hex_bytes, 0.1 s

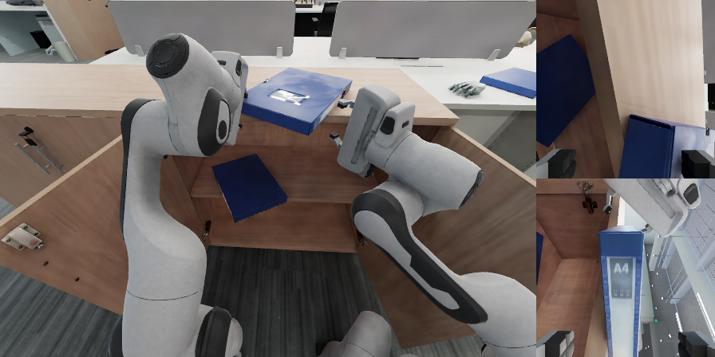R 173 256 450, -58 0 82, 0 -100 0, 74. L -75 263 520, 23 66 72, 20 -76 62, 74. Camera 1168, 0 71 70, 100 0 0

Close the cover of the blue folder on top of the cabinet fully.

7F77FE8168037EE7FC0A17FD8017FB80080080009E
